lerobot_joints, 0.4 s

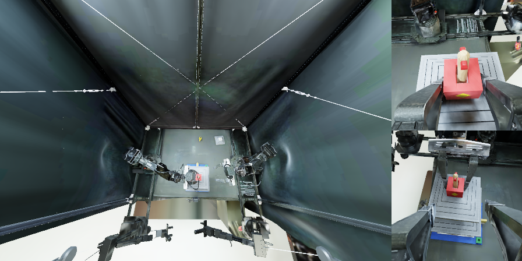R joints 32 -25 -2 -25 63 24, -126 -121 468, -11 85 -51, 99 14 3, 61. L joints -25 -6 5 36 37 -43, -141 -12 340, -2 -87 -49, -100 2 1, 42. Camera -180 15 1234, 43 -1 -90, 1 -100 1
{"right_j1.pos": 32.5, "right_j2.pos": -25.3, "right_j3.pos": -2.4, "right_j4.pos": -25.2, "right_j5.pos": 62.7, "right_j6.pos": 24.2, "right_grip.pos": 95, "left_j1.pos": -24.9, "left_j2.pos": -6.1, "left_j3.pos": 5.2, "left_j4.pos": 36.2, "left_j5.pos": 36.7, "left_j6.pos": -43.4, "left_grip.pos": 65}

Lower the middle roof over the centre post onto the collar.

{"right_j1.pos": 32.5, "right_j2.pos": -25.3, "right_j3.pos": -2.4, "right_j4.pos": -25.2, "right_j5.pos": 62.7, "right_j6.pos": 24.2, "right_grip.pos": 95, "left_j1.pos": -24.9, "left_j2.pos": -6.1, "left_j3.pos": 7.7, "left_j4.pos": 38.3, "left_j5.pos": 35.3, "left_j6.pos": -46.2, "left_grip.pos": 44}
